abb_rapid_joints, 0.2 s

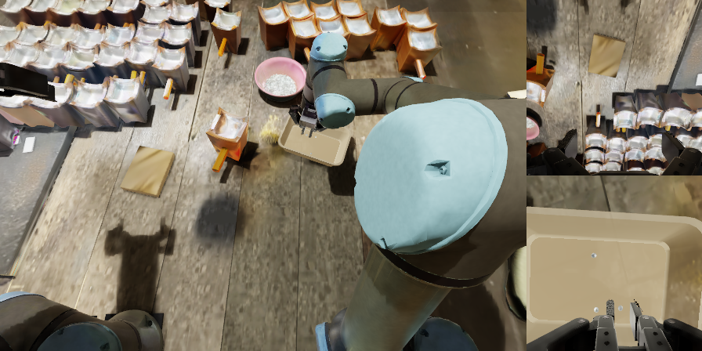R joints 93 -65 105 -131 -90 23, 573 -148 29, 1 1 -100, 34 94 1, 19. L joints 72 -126 112 -104 -82 -15, 377 362 420, 49 0 -87, 0 100 0, 88. Camera 80 2 755, 42 -1 -91, -1 -100 1
T_ROB_R: MoveAbsJ [92.5,-64.7,105.3,-131.3,-90.5,23.2], vmax, fine, tool0;
T_ROB_R: g_MoveTo 19.3;
T_ROB_L: MoveAbsJ [72.0,-126.1,111.7,-103.9,-81.7,-15.5], vmax, fine, tool0;
T_ROB_L: g_MoveTo 87.6;

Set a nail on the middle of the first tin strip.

T_ROB_R: MoveAbsJ [92.5,-64.3,105.0,-131.0,-90.4,23.7], vmax, fine, tool0;
T_ROB_R: g_MoveTo 14.1;
